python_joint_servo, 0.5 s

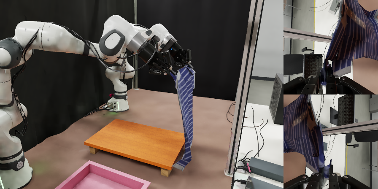R joints 13 6 18 -94 -25 147 -54, 679 -168 553, 75 20 -63, 64 3 77, 12. L joints -58 9 29 -97 8 157 61, 689 144 522, 73 -28 -62, -64 0 -77, 13. Camera 948 -1052 768, -40 86 -32, 91 42 0
right.servo_j([0.228, 0.100, 0.307, -1.641, -0.431, 2.570, -0.950])
right.gripper.move(0.012)
left.servo_j([-1.013, 0.165, 0.510, -1.695, 0.136, 2.734, 1.064])
left.gripper.move(0.013)

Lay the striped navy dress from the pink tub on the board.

right.servo_j([0.256, -0.132, 0.334, -1.915, -0.454, 2.584, -0.818])
right.gripper.move(0.000)
left.servo_j([-1.071, -0.101, 0.497, -1.988, 0.476, 2.766, 0.770])
left.gripper.move(0.000)
